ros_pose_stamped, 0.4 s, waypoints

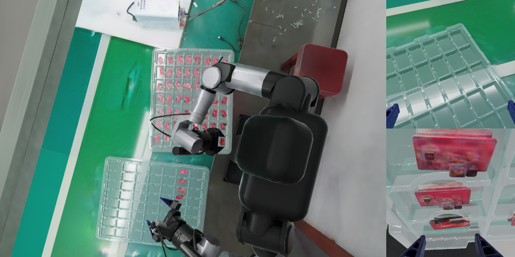R 131 -25 46, -52 -9 -85, 17 -99 0, 47. L 343 314 229, 79 -23 -56, -26 -96 1, 103. Camera 262 7 1360, 1 -4 -100, -97 -25 0
right_pose: {position: {x: 0.1313, y: -0.0248, z: 0.0456}, orientation: {x: 0.958, y: 0.081, z: -0.275, w: 0.024}}
right_gripper: {position: 0.0473}
left_pose: {position: {x: 0.3433, y: 0.3135, z: 0.2285}, orientation: {x: 0.877, y: -0.115, z: 0.462, w: 0.068}}
left_gripper: {position: 0.1034}

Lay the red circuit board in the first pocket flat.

right_pose: {position: {x: 0.1520, y: -0.0245, z: 0.0905}, orientation: {x: 0.986, y: 0.097, z: -0.134, w: 0.011}}
right_gripper: {position: 0.0468}
